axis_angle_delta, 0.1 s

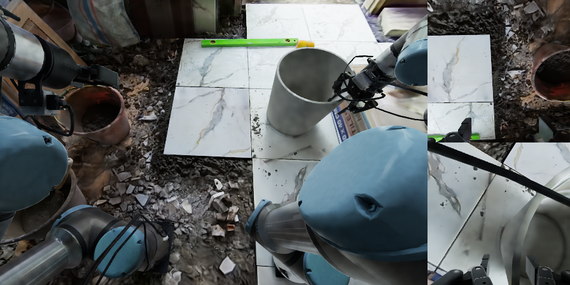R 479 -384 243, 2 18 -98, 86 49 11, 50. L 374 317 431, 49 -1 -87, 0 100 -1, 87. Camera 68 9 770, 43 5 -90, 6 -100 -2

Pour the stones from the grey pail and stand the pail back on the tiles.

right position: -1.9 -1.1 7.0; rotation: -0.45 -0.89 0.00 0.3
